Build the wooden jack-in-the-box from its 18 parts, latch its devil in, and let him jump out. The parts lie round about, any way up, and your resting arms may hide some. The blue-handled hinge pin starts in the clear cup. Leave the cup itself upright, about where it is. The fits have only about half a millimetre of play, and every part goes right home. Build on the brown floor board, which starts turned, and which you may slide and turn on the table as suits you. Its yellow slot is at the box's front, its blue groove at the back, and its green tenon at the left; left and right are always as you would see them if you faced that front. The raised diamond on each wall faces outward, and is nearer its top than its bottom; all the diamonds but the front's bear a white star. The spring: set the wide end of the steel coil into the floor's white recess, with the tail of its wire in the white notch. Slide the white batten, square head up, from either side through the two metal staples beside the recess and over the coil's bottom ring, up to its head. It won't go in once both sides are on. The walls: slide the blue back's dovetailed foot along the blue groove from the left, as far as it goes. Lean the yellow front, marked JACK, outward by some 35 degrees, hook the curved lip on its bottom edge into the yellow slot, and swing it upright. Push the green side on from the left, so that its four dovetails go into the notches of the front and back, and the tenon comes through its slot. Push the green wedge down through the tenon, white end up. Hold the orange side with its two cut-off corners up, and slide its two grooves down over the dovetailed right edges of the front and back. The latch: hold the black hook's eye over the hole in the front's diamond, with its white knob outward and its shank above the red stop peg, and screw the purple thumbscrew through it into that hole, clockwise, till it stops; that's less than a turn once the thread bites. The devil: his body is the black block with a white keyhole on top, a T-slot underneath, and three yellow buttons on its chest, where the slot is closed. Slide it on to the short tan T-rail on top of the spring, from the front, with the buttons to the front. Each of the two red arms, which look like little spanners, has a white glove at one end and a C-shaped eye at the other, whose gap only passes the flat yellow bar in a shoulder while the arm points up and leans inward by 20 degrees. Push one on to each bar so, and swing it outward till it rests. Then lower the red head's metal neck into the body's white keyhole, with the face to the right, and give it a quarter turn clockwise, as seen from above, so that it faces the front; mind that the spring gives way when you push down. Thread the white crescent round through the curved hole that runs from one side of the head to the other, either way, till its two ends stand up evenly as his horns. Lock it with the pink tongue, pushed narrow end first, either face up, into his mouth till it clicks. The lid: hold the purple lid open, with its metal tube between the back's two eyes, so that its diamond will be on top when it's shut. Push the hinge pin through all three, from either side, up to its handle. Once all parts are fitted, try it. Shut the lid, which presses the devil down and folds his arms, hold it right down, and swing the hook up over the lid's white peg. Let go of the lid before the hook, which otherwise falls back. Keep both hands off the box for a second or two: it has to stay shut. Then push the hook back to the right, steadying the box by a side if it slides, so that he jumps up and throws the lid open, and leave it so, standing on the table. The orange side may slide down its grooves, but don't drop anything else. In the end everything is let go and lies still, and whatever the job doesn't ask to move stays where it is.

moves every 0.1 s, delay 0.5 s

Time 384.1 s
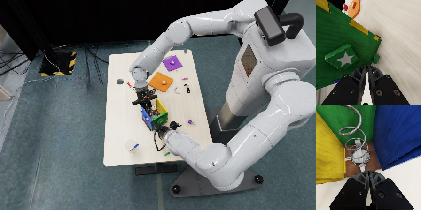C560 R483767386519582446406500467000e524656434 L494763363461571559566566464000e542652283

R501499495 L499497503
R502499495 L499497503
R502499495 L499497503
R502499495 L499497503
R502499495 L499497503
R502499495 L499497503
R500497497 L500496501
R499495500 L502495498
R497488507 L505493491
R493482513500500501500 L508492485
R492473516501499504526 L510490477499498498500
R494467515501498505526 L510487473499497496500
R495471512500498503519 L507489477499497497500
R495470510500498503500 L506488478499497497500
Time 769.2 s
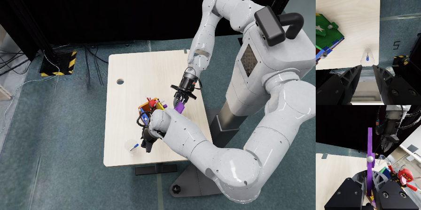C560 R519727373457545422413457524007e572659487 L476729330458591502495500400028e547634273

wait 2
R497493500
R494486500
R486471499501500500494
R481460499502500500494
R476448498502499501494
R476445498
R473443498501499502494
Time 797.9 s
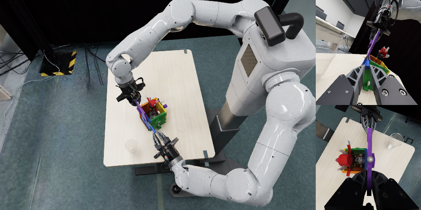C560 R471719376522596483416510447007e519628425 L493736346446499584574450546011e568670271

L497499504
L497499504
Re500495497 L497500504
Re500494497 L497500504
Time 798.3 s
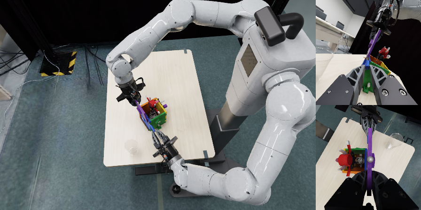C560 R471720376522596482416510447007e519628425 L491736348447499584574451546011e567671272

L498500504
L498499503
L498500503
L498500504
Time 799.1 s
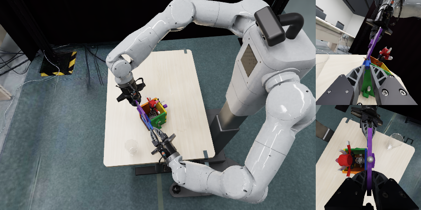C560 R471720376523596482416510447007e519627424 L489736351446499584574451546011e565672273

L498500503
L498500503
L498500504
L498500503
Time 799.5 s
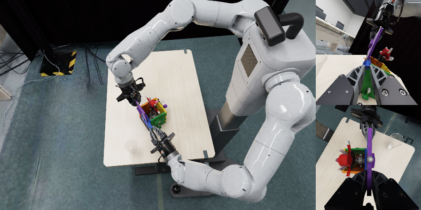C560 R471720376522596482416510447007e519627424 L489736352446499584574451546011e565672274

L498500503
L498500503
L499500502
L499499502
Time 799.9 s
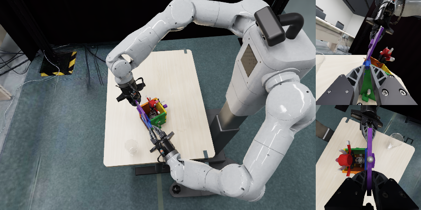C560 R471720376522596482416510447007e519627424 L488736354446499584574451546011e564672275

Re500495497 L499499502
Re500495497 L499499503
L499499502
L499499502
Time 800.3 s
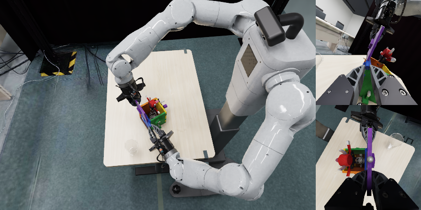C560 R471720376522596482416510447007e519627424 L487736355446499584574451546011e563673275

L499499503
L499499502
L500499502
hold
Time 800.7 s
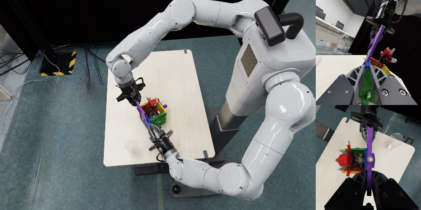C560 R471720376522596483416510447007e519626423 L487736356446499584574451546011e563673276

hold
hold
hold
hold
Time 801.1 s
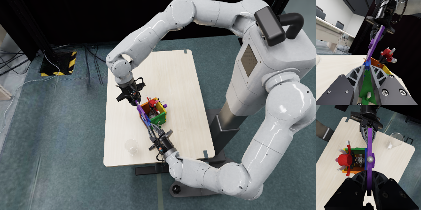C560 R471720376522596483416510447007e519626423 L486736356446499584574451546010e563673276

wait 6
L500499501
L500500500
L500500500500500500514
L500500500500500500509
L501500500500500500506
L502502500
L502502500
L502502499
L503502499
L503502499
L502503499
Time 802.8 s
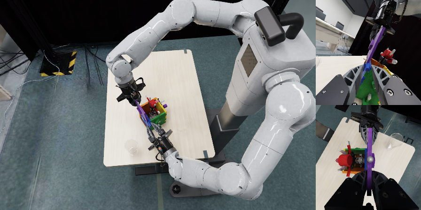C560 R471720376523596483416510447007e519626423 L486735356446499584574451546019e563673276

L502503499
L502503499
L502503499
L502503499
L502503499
L503503500
L503503500
L503502500
L503502500
L502503499
L502503499
L502503499
L502502500
L502502500
L503502500
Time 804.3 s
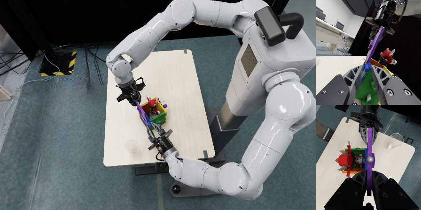C560 R471720376523596483416510447007e519626423 L486735356446499584574451546019e563673276

L502502499
L502503499
L502503499
L502502499
L502502500
L502502500
L502502499
R503500502496500505494 L506502493
R506500504493500511494 L509501487
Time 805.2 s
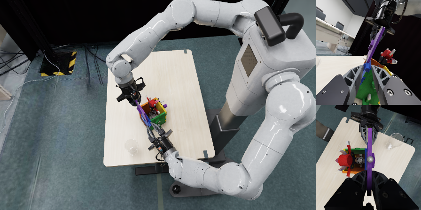C560 R471720376523596483416510447007e519625424 L486735356446499584574451546019e563673276

R511499507491500513494 L511501483
R512499507491500514494 L511501484
R509499505495500508494 L508502490
R508500505495499508494 L504502497
R507501504493499512494 L503501500
R511502506492500512494 L502502499
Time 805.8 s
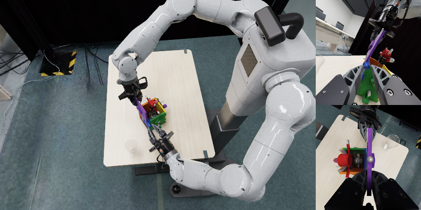C560 R472720376512596476415497447007e520621432 L487735353446499584574451546019e564672274

R510502506493500511494 L502502499
R508502505494500509494 L502502499
R505501503497500504494 L502502499
R504502503497500503494 L502502499
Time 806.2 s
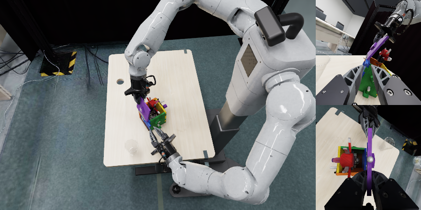C560 R474720378497594466417478448007e524615445 L489734350446499584574451546019e566671272

R504502502497500505494e506506514 L502502499
R505502503496500506494 L502502499
R505502502496500506494 L501502499
R505502502496500505494
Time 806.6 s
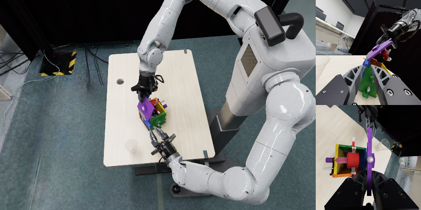C560 R477720380483589458422462451007e528614455 L489734350446499584574451546019e566671272

R504502501498500503494
R502501501
hold
hold
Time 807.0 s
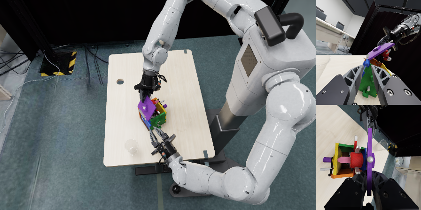C560 R478721381476585454425454453007e530616460 L490734350446499584574451546019e566671272

hold
hold
hold
hold
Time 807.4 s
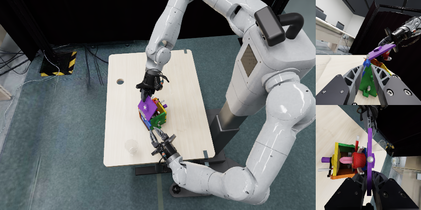C560 R479721381473583452427450454007e532617462 L490735350446499584574451547019e566671272

hold
hold
R501501500500500500514
R501501500500500500509
R500500500500500500506
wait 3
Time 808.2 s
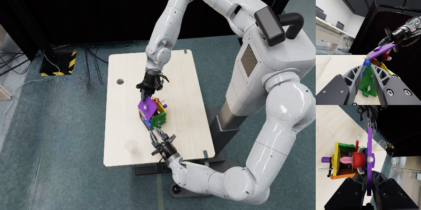C560 R479721381473583452427449454008e532617462 L490735350446499584574451546019e566671272

hold
hold
hold
hold
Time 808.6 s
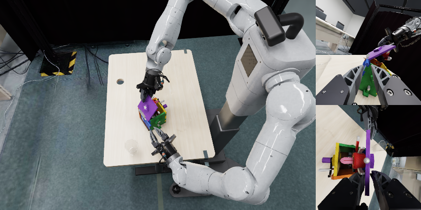C560 R479721381473583451427449454016e532617462 L490735350446499584574451546019e566671272

R501498501
R502496502
R503491505
R504488508
R505484510
R506482511
R505482510
R504484508
R503489505
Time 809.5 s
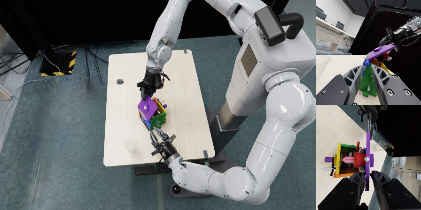C560 R480719382473583451427450454016e534616464 L490735350446499584574451546019e566671272

R503492504
R502496502
hold
hold
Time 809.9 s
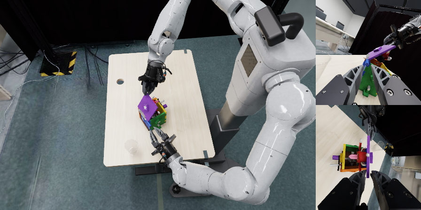C560 R482712386473583452427450454016e538612469 L490735350446499584574451546019e566671272

hold
L500492501499500500481
L500485501498500500481
L499467501497501500493
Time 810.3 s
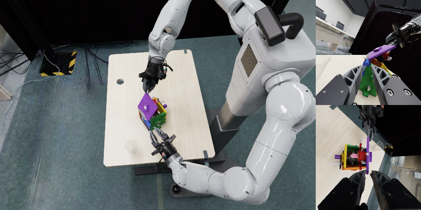C560 R483709388473583452427449454016e540611471 L490735350446499584574451546019e566671272

L499455502495502500500
L497447504493503501500
L498447506492503500500
L497458509490504500500
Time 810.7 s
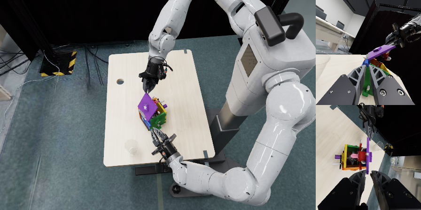C560 R483709388473583452427449454016e540611471 L490734350446501584573451547004e567669270

L497470512488506500500
L496484514485507500500
L494491514484508500500
L494495516484509499500
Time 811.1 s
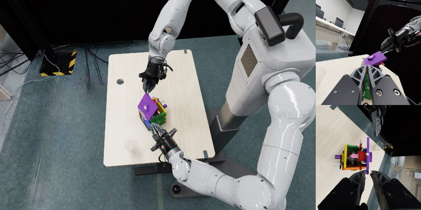C560 R483709388473583452427449454016e541611471 L490718351449510585574454550000e570657262

L494495517485510499500
L494495517485511499500
L493496516485511499500
L493496516486512498500
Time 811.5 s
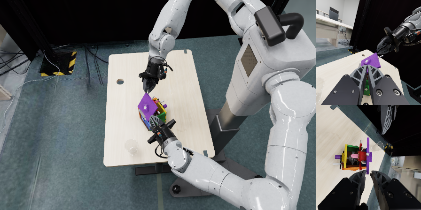C560 R483709388473583452427449454016e541611471 L489710355457528586577462551000e570648259

L493496515487512498500
L493496508493507500500
L494498507494507499500
L496502507492509498500
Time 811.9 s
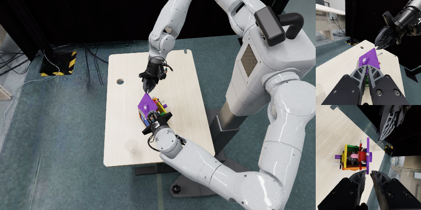C560 R483709388473583452427449454016e541611471 L488710362471549582583471547000e562643262

L494498510492508499500
L495499504496504500500
L497500503497504500500
L498503502495505499500
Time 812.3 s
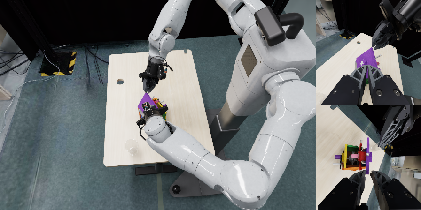C560 R483709388473583452427449454016e541611471 L487710367484561577589474538000e553640268

L497501504495506499500
L496501503496505499500
L497501501497503499500
L498502501497503499500
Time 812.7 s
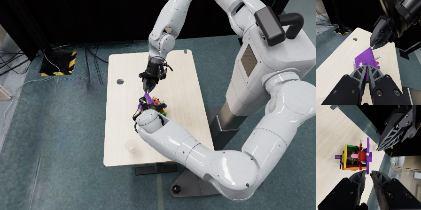C560 R483709388473583452427449454016e541611471 L486710370493568573591475532000e546637274

L498503501497504499500
L498502501498503500500
L497500499
L498499499
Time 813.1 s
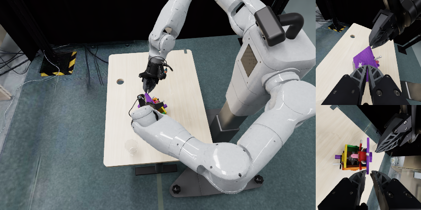C560 R483709388473583452427449454016e541611471 L485711371500572569593474526000e542636278

hold
hold
hold
hold
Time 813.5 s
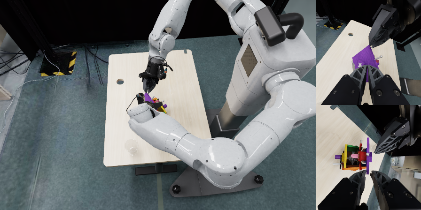C560 R483709388473583452427449454016e541611471 L485712372504574567594473523000e540635281

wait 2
R500498507e505498504
R500493524500502502500e517495515
R501487540499505504500e532493526
R506484541497505505500e540495530
R509485531496504504500e538500527
R508489518496503503500e527502518
R503494507498501502500e512502508
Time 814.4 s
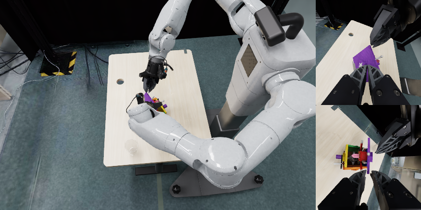C560 R483709390473583452427449454016e543611472 L485712372504574567594474523000e540635281

R500498501
hold
hold
hold
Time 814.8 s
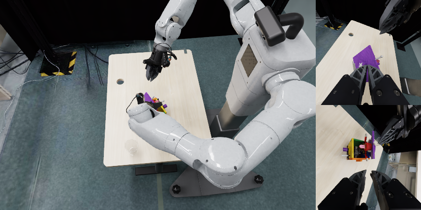C560 R486704404466580450428444460016e555609482 L485712372504574567594474523000e540635281

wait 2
R499500500498502501508
R499500500497504503508
R501502501495506506506
R503503501492508508500
R504504500490510509500
R504504500489510510500
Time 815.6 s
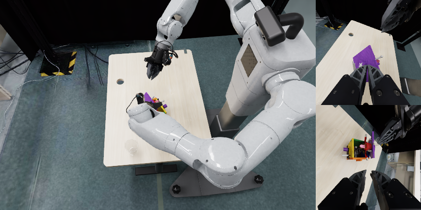C560 R487703404464579449428442461017e558610484 L485712372504574567594474523000e540635281

R505505500488509510500
R505506501487509509500
R506508501487509508500
R506509501487509509500
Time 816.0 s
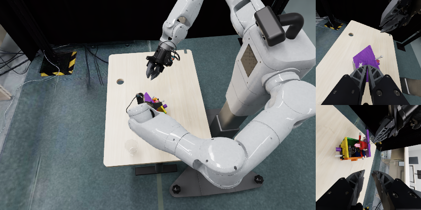C560 R485703404451569447432431473024e563616488 L485712372504574567594474523000e540635281

R511509499487507509500
R517511498488506508500
R528511496488505507500
R537512494489504506500
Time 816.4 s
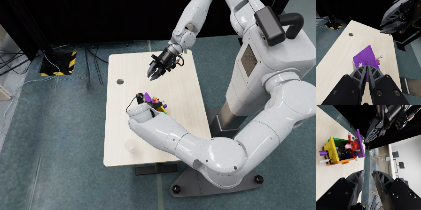C560 R485702404433549444443418496024e567625491 L485712372504574567594474523000e540635281

R533512495492502504500
R532517494493501503500
R531519495493502504500
R529521494494501503500
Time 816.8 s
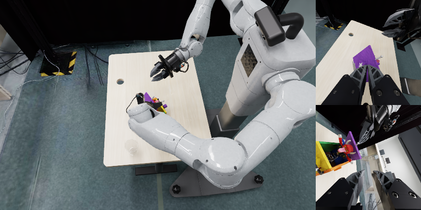C560 R489702404421525444458411519024e563630490 L485712372504574567594474523000e540635281

R520529495496500501500
R513536496498500501500e493536487
R510536497498500500500e500535490
R507536499
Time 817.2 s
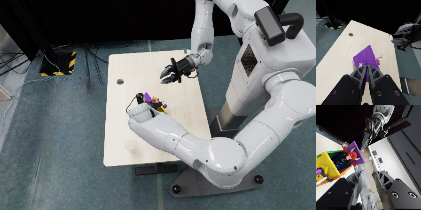C560 R501705402416510446468411532024e556637486 L485712372504574567594474523000e540635281

R505538499499500500500
R503539499
R503527499e511523496
R502522499499500501500e516521500
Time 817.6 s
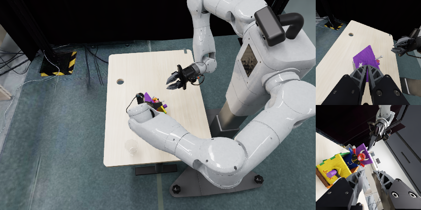C560 R508716401416504446472412538024e550650480 L485712372504574567594474523000e540635281

R501523503
R502523500
R502518499
R501514500e513512500
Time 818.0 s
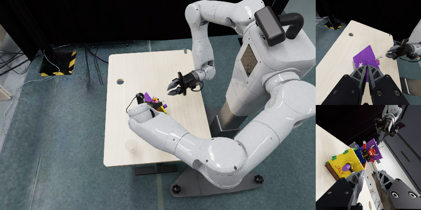C560 R509729400416502446472412539024e550661474 L485712372504574567594474523000e540635281

R501511500e516511503
R500510504
R500509502
R500507499
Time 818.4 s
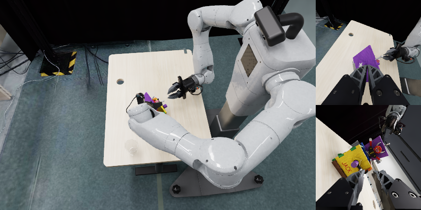C560 R510738400415501447474412540024e554669473 L485712372504574567594474523000e540635281

R500505499e512507502
R500505500e514507503
R500506504
R501506502499500500500
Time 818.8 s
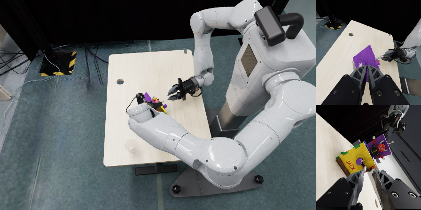C560 R510742401415501447473412540024e557672473 L485712372504574567594474523000e540635281

R500504499
R500502499e505503500
Re505502502
hold
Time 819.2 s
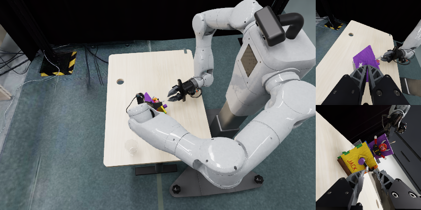C560 R510744400416501446474412540024e560674473 L485712372504574567594474523000e540635281

hold
hold
hold
hold
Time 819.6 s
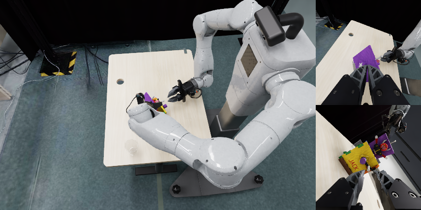C560 R510745400416500446474413541024e561675472 L485712372504574567594474523000e540635281

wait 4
L506502503497500504500
L511505506494500509500
L516506508494501510500
L516506508495501509500
Re510502504 L515507508495500508500
Re512502504 L515509508494500508500
R500500502 L517511509494501508500
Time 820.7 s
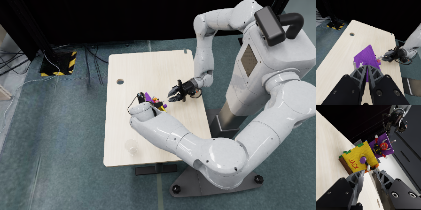C560 R510745400416500446474413541024e562676473 L485713372500577564595479525000e541635281

R500500500 L518513509495502507500
L518515508495502507500
L517517508494501507500
Re508502502 L517518507494501507500
